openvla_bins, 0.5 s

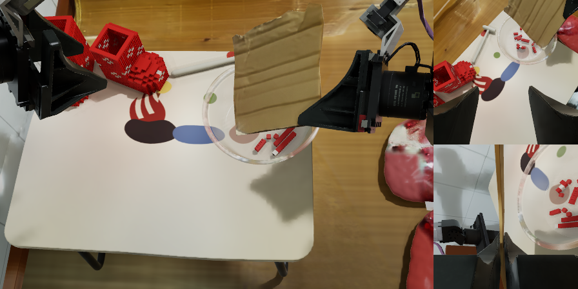R 121 -39 657, -91 -12 40, 40 -3 91, 2. L -149 -93 565, 79 -28 55, 54 73 -42, 57. Camera 727, -12 -41 -91

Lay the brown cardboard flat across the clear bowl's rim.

128 148 143 86 119 142 0 128 127 128 128 128 128 171
